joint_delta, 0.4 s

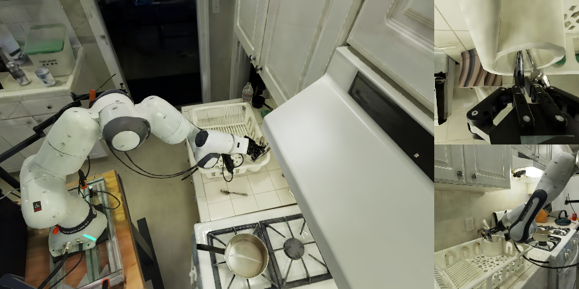R joints 5 44 -6 -107 9 209 3, 804 -42 140, 83 -10 -55, 14 99 4, 13. Camera 328 -537 966, 28 57 -77, 90 -44 0

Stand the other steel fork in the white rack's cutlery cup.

R496500504498495503504487
